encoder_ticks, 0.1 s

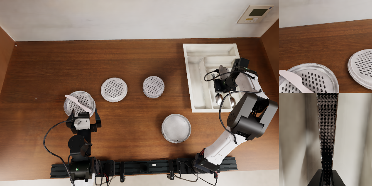R joints -25 117 84 -48 -5 -25, 385 -409 56, 16 2 -99, 1 -100 -2, 8. L joints 2 4 1 -7 -3 8, 245 270 168, 98 10 -19, 8 -99 -13, 93. Camera 35 45 931, 36 -3 -93, -3 -100 2
1767,3385,3006,1501,1991,1758,8,2073,2091,2059,1973,2015,2134,93

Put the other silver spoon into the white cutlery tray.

1759,3409,2970,1555,1996,1759,0,2073,2091,2059,1973,2015,2134,93
